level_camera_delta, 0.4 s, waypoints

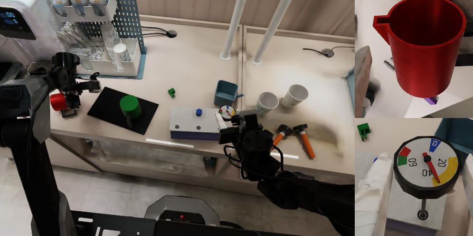R 151 548 293, -18 34 93, 98 1 18, 50. L -404 679 443, -36 87 33, 23 43 -87, 85. Camera 762, 0 89 45, 100 0 0

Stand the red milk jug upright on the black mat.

R499507499501500501457 L500500500500500500501
